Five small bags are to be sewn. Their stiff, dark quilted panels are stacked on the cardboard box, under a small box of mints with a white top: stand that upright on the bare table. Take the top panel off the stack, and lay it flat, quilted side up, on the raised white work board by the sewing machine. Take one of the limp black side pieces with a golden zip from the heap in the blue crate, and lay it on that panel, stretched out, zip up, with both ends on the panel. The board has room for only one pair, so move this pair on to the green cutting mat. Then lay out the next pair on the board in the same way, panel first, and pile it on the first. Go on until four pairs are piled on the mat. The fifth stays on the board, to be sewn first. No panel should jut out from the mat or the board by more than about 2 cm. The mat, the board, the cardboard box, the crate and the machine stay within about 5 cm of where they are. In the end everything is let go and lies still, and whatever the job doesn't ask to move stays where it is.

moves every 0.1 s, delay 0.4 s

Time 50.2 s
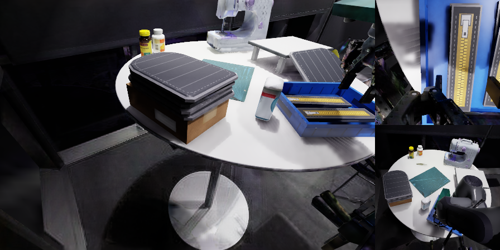C539 R598550340501600499496501600061e644412259

R495514504
R494513504
R494513503
R494514503
R494514503
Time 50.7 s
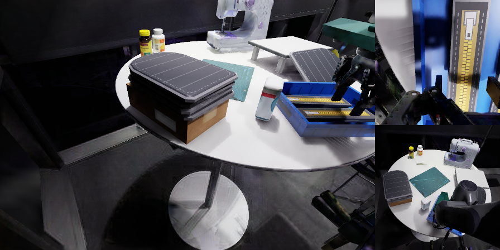C539 R599558340503600499496501600061e639413265

R495512503
R495510503
R495508503
R495506503
R495505503
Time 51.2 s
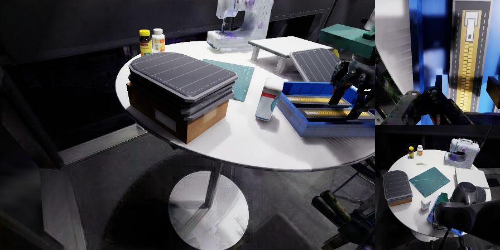C539 R598561340503600499496501600061e638414267

R495505503
R496505502
R497504502
R499503502
hold
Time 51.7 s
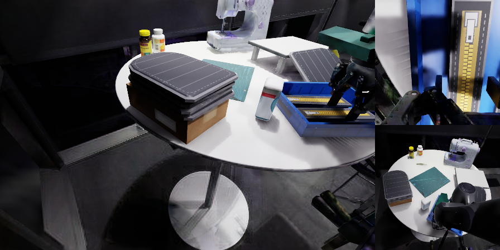C539 R598562340502600499497501600061e637414269

R500499502
R500498502
R500498502
R501498502
hold
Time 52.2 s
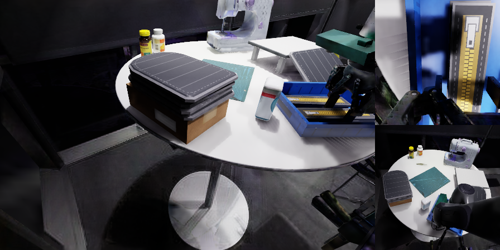C539 R597564340501600500496501600061e636414270

hold
hold
hold
hold
R500500499500500500460
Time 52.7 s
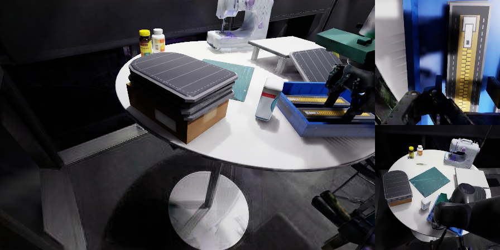C539 R597563341501600500496500600061e636414270

R500500499500500500460
R500500499500500500460
R500500499500500500460
R500500499500500500460
R500500499500500500460
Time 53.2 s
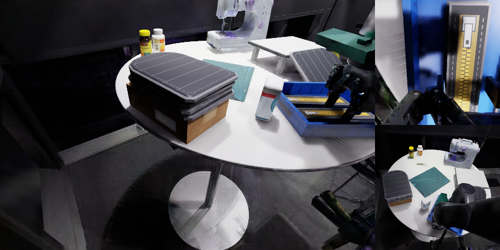C539 R597563341501600500496500600052e636414270

R501500499500500500460
hold
hold
hold
hold
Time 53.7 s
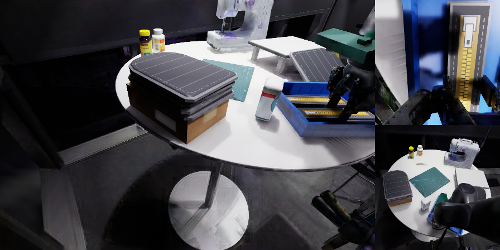C539 R597563341501600500496500600043e636414269

R501490499
R501481499
R501467499
R501454500
R501454501
R502459501
R503473501
R503485500
R503494501
R503498501
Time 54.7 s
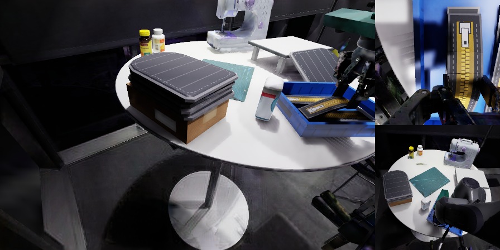C539 R596553341500600499496501600043e641413263

R503499501
R503499501
R502499501
hold
hold
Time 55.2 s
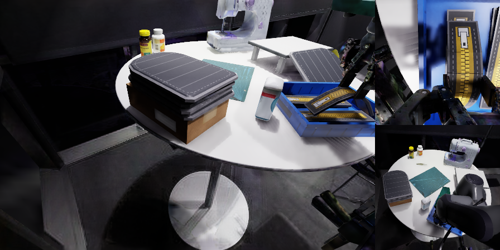C539 R596548341499600499495501600043e644412258

hold
hold
hold
R498493511500499500490
R497487521500497500490
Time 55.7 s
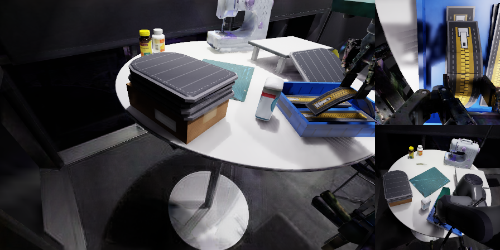C539 R597548341501600500496500600043e644412258

R497483533500495500490
R498482542499494500490
R499485546499493500490
R501489550498492500490
R502492552498492500490
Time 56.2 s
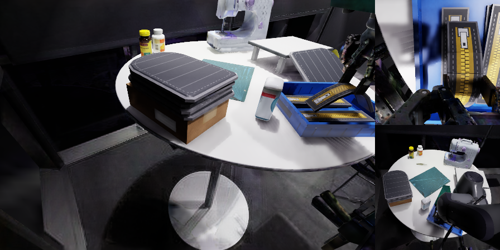C539 R597545343501600501496500600043e644412258

R503494553498492500490
R502499540498494500490
R502500540498494500490
R502500541498493500490
R502497547498493500490
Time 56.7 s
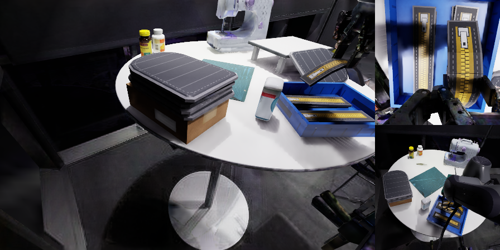C539 R597536359501600501491499600043e642413263

R501500538498494501490
R502501541498494501490
R502502543498493501490
R503500548498493501490
R500502539498494502490
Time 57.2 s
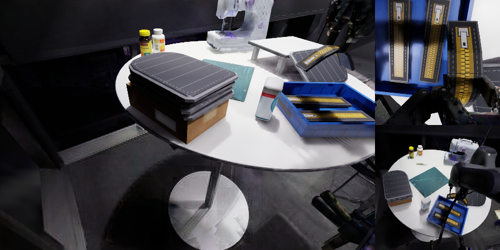C539 R599532373501600501486499599043e638414272

R500503540498494502490
R500504543498494502490
R502502548498493502490
R500504539498494502490
R501506542498494502490
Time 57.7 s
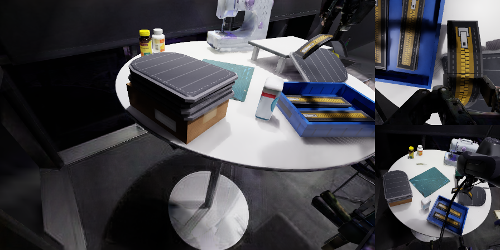C539 R602529387502600502482499598043e635417280

R501506544498493502490
R502505550498493503490
R500507541498494503490
R501508543498493502490
R501509546498492502490
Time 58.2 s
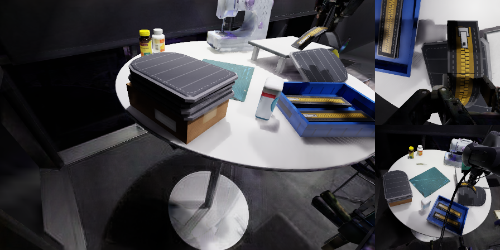C539 R605526400503600501477499597044e633421289

R501508551499492502490
R499510542499493502490
R500513544499492502490
R501515546498490502490
R502515550499490503490
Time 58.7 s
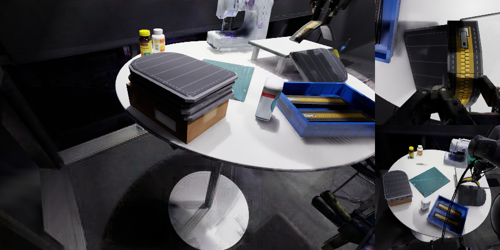C539 R608524412503600501473500596044e631426298

R502523549499488503490
R501531545499487503490
R497540533499489502490
R492543522499491502490
R489536514499494503490
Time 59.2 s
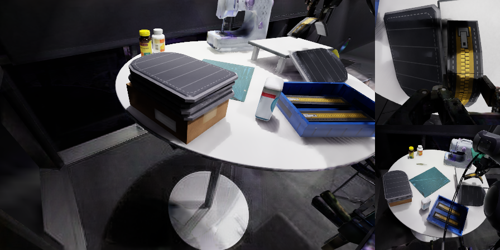C539 R612524427502600501466500594044e630436310

R488531510500495503490
R489527509501496503490
R490525509502496503490
R491524508502496503490
R491523507501496503490
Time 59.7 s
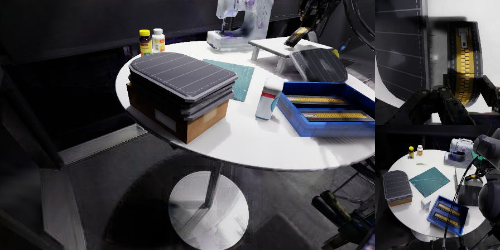C539 R615533435503600499460502592043e630445319

R491523506501496503490
R491523506501496503490
R491523507502496503490
R491523506502496503490
R491520506502496503490
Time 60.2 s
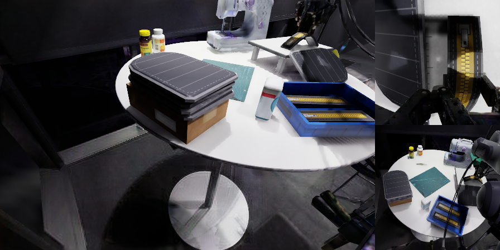C539 R614538435503600498459503591043e629447320

R491518505501496503490
R491515504501496503490
R491514504501497503490
R492514504502497503490
R492514504502497503490
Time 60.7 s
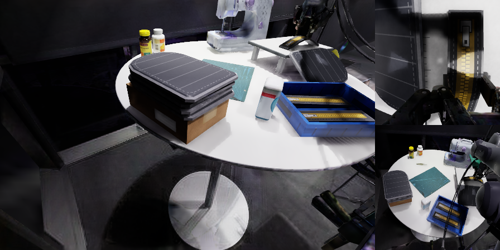C539 R614541436503600498459503591043e629448321

R494513503501497502490
R496510501
R497505500
hold
R500497500
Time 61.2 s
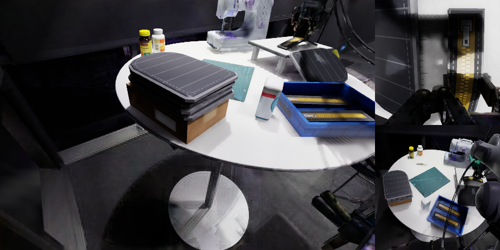C539 R613543437501600499458501591043e629449321

R502497500
R502497500
R502497499
R501497499
R500498499
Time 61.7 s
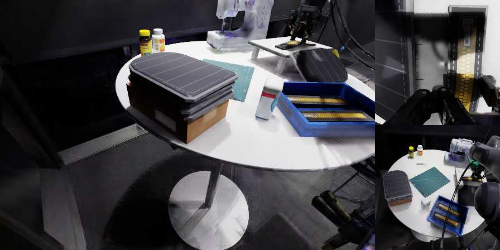C539 R611545437500600500456500590043e628450322

R499498499
R499498499
hold
hold
hold
hold
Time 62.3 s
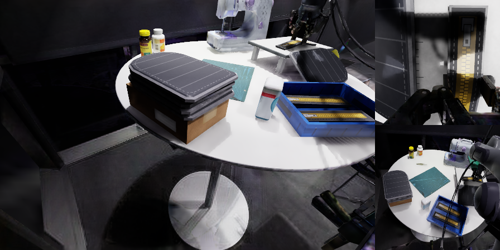C539 R612545437500600500456500590044e628450322

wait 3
R501489498
R501477498
R500463497500497500490
R499453495500494500490
R498457491500489500490
R498465488500485500490
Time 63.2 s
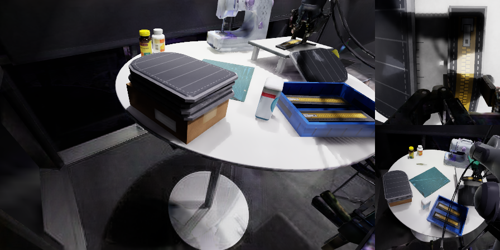C539 R612544437500600500456500590044e628449321

R498474482500480499490
R499481477500477499490
R499485468500475498490
R498486462500473498490
R498488457500472498490
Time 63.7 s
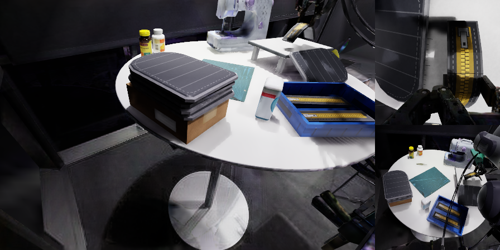C539 R611529435499600500447499585044e629444317

R497490454501472498490
R497493452502472498490
R497496451503472498490
R497498450503472498490
R497500449503472499490
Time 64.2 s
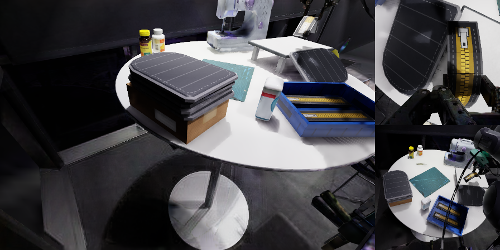C539 R609523426498600498425500566044e630436311

R497501448504472499490
R497503449504472499490
R497504449504472498490
R497505449504471498490
R497506451505471499490
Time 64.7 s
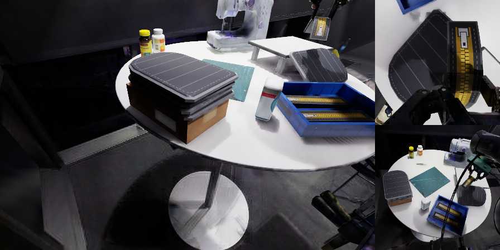C539 R606521407498600496406500534044e633425296

R497506452505471499490
R498507454505471499490
R498507455505472499490
R497508458505472499490
R497509460505471499490
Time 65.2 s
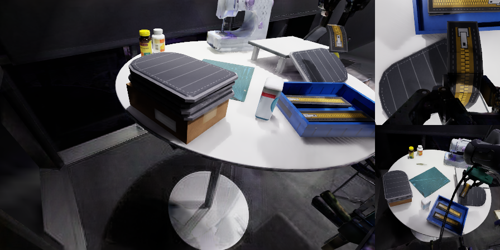C539 R603523388498600496400498500044e636418283

R497509462506471499490
R497509464506471499490
R497510466506471499490
R497510468506471499490
R497510471505471499490
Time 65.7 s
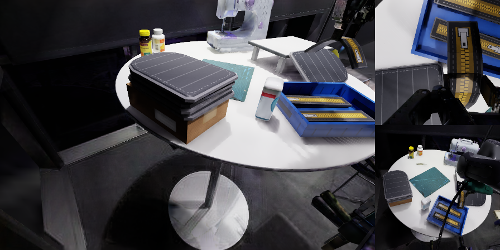C539 R601527371498600495406497466044e640414271

R497510473505471499490
R497510477506471499490
R497510479506471500490
R497510482506471500490
R497510484505471500490
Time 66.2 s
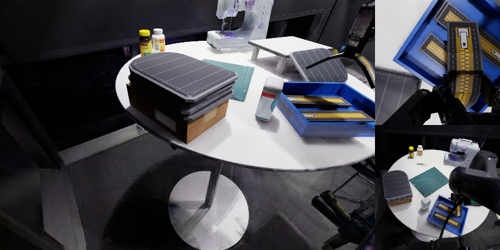C539 R599533356499600495423496436044e642413262

R497510487505471500490
R497511489505471500490
R497511492506471500490
R497511495506471500490
R498511498505471500490
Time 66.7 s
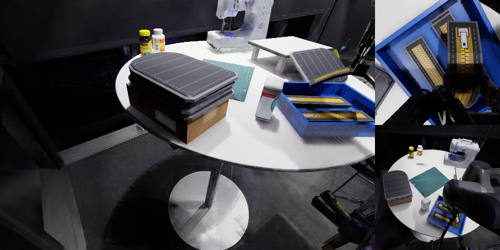C539 R598538346499600495450495414044e644412257

R498510500505471500490
R498515503505475501490
R498520505505480501490
R498527507504486500490
R497530509504491500490
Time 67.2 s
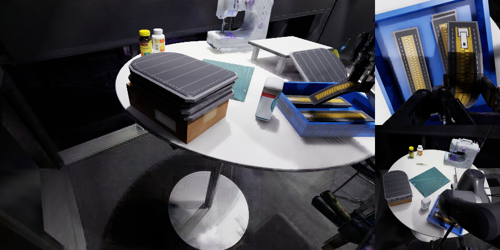C539 R598544340500600495479496402044e645412256

R496525510504495499490
R496522511503496500490
R495518511503497500490
R495516511504497500490
R495514511504498500490
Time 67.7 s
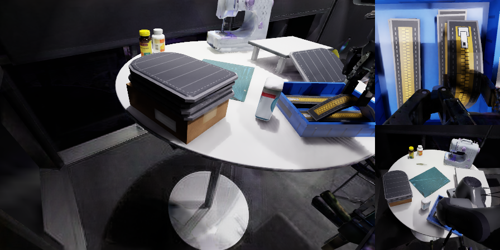C539 R598552338500600497501497400043e643413259

R495511510503498500490
R495510510503498500490
R494509510503498501490
R494510511504498501490
R494509510504498501490
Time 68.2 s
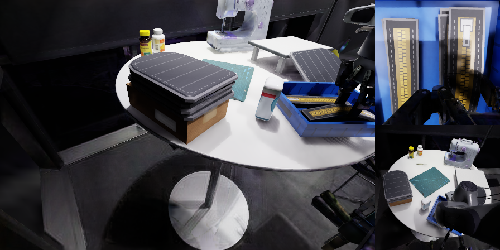C539 R599559338500600497502497400043e639413265

R494507509503498501490
R494504509503498501490
R493502509503498501490
R493500509503498501490
R493500509503498501490
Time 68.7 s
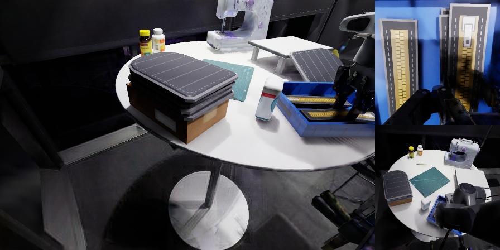C539 R599562339501600497501497400043e638414268

R494500508503498501490
R496500506
R498500505
R499500503
R500500502
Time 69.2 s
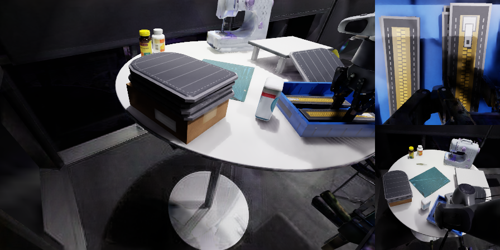C539 R598563340500600499502499400043e637414269

hold
hold
hold
hold
R501500500500500499515
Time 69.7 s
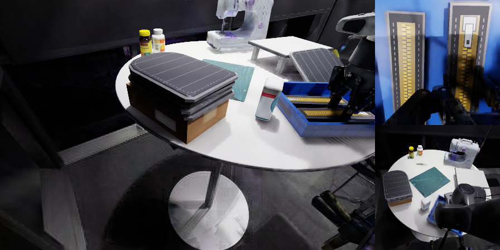C539 R597563341499600500503500400044e636414269

R501500500500500499515
R501500500500501500515
R500500500499501500509
hold
hold
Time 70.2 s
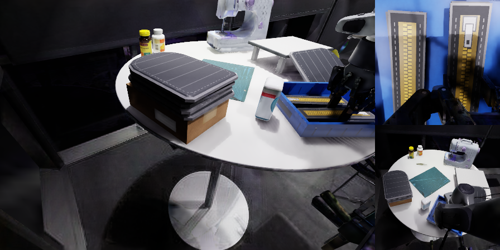C539 R597563341500600500504500400047e636414269

hold
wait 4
R500488499
R500477499
R500465500500499498500
R500455500500497497500
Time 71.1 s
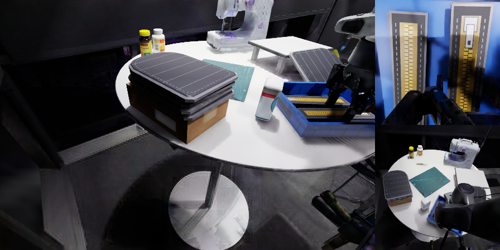C539 R597563341500600500504500400059e636414269

R500458502500491492500
R501465504499486488500
R499474507499483484488
R498482511498482482488
R496487515497481481490
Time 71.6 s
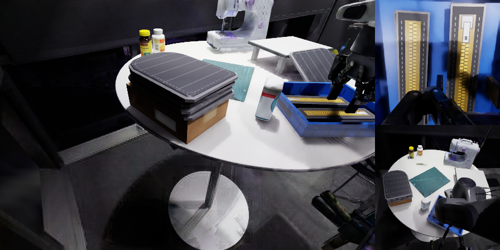C539 R596556342502600497506497400059e638413266

R494492519497481481500
R492496524496480481500
R491498527496479481500
R490500530495479481500
R489501532495478481500
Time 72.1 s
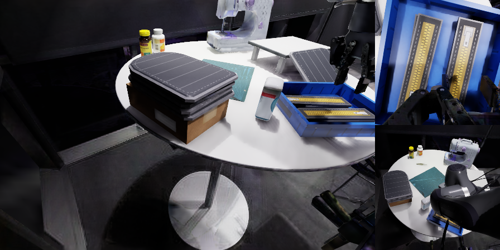C539 R596545344522598496524491403046e638413265

R488502535494478481500
R488503536494478480500
R488504538494478480500
R488505540495478481500
R487507541495478481500
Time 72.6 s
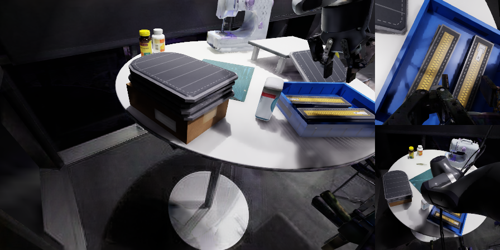C539 R594543352544590499542479412046e629417275

R488508542494478481500
R489508543494479480500
R489509544494479480500
R490510544494479481500
R492511544494479481500
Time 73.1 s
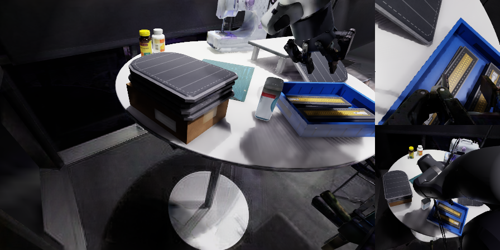C539 R592544364563577508555462426046e618425286

R495511543494479480500
R497511542494479480500
R499511540494478480500
R501511539494478480500
R505509535494479481500
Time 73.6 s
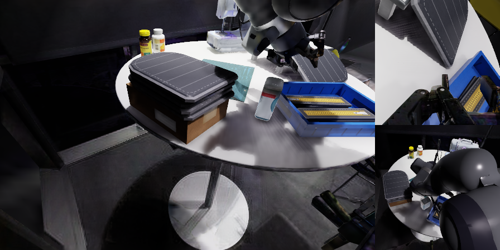C539 R590547378576561521560444443046e607435295

R508508530494481482500
R505506522495486487500
R506505517496489491500
R505504514497491494500
R505503513497492496500
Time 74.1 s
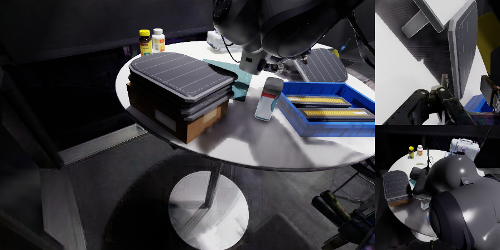C539 R592551391582544537557428460046e601443300

R504504510497493497500
R504505508497494498500
R504507507497494499500
R505507506497495500500
R506508506497495500500
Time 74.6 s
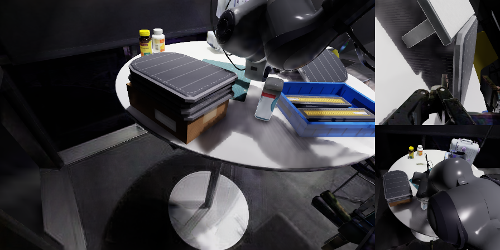C539 R596552396583536542552421466046e600446302

R506507506497495500500
R503507505497495500500
R501507504497495500500
R500507503497495500500
R499507502497495500500
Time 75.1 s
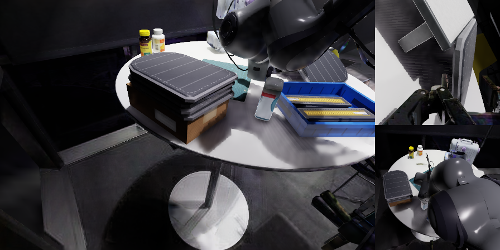C539 R598552398583535543551421466046e600446302

R499507502497495501500
R499506502497495501500
R500505501497496500500
R501502501498497500500
hold
R500498500
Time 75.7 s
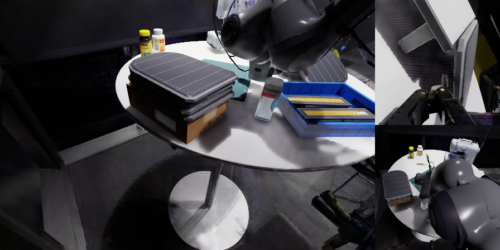C539 R599553399583535544551421467046e600447302

R500497499
R500496499
R500497499
R500498499
hold
